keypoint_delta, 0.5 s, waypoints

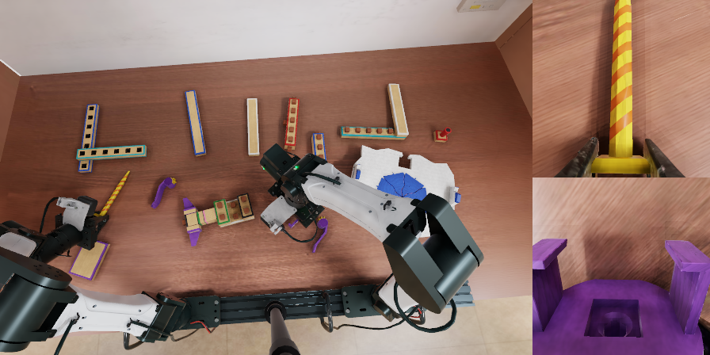R 73 747 178, 0 100 1, -70 0 71, 85. L -453 771 152, 24 75 61, 93 0 -36, 25. Camera 786, 0 95 32, 100 0 0

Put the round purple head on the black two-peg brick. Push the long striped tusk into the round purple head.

R503437524427509566489479508 L525418523510492496559495483
